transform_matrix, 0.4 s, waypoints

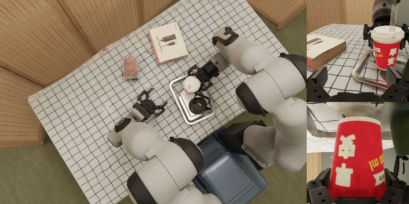R 418 -104 87, -9 96 -28, -100 -8 4, 70. L 462 58 105, 22 -95 -23, -98 -22 0, 85. Camera 318 198 1198, 12 -9 -99, -55 -83 0
right matrix: -0.012 -0.996 -0.087 0.418 -0.285 -0.080 0.955 -0.104 -0.958 0.036 -0.283 0.087; gripper: 0.070
left matrix: 0.048 -0.975 0.216 0.462 -0.230 -0.221 -0.948 0.058 0.972 -0.004 -0.235 0.105; gripper: 0.085

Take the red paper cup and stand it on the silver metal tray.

right matrix: 0.008 -0.998 -0.067 0.430 -0.276 -0.066 0.959 -0.105 -0.961 0.010 -0.276 0.080; gripper: 0.071
left matrix: 0.052 -0.973 0.224 0.463 -0.237 -0.230 -0.944 0.057 0.970 -0.004 -0.242 0.103
